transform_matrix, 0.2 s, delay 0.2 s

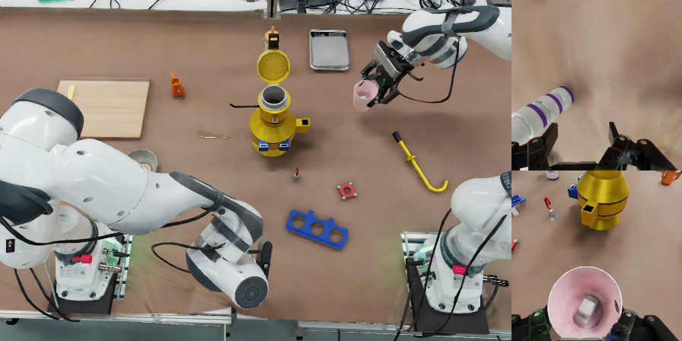R 499 -307 122, -23 56 -80, 91 41 2, 70. L -2 127 82, 48 25 -84, -88 13 -46, 67. Camera -285 17 1158, 44 2 -90, 3 -100 -1
right matrix: -0.342 0.911 -0.232 0.499 0.719 0.413 0.560 -0.307 0.605 0.025 -0.795 0.122; gripper: 0.070
left matrix: 0.011 -0.876 0.482 -0.002 -0.959 0.128 0.254 0.127 -0.284 -0.464 -0.839 0.082; gripper: 0.067

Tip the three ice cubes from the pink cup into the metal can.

right matrix: -0.193 0.981 0.035 0.466 0.912 0.166 0.376 -0.235 0.363 0.105 -0.926 0.188; gripper: 0.030
left matrix: 0.010 -0.877 0.481 -0.002 -0.959 0.128 0.253 0.127 -0.284 -0.463 -0.839 0.082
